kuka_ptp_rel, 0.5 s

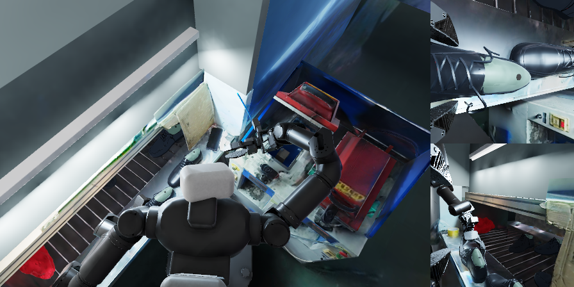R joints 63 -136 -39 -92 -136 46 56, 360 -50 302, -26 94 -20, 13 -17 -98, 92. L joints 67 35 18 -126 13 14 -23, 178 303 -23, 52 -39 -76, -60 -80 0, 83. Camera -130 -47 1351, 46 3 -89, 6 -100 0

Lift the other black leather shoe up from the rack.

L: PTP_REL {A1 0.04, A2 -0.03, A3 0.14, A4 -0.41, A5 0.10, A6 0.50, A7 0.09}
L: GRIP(41.4)
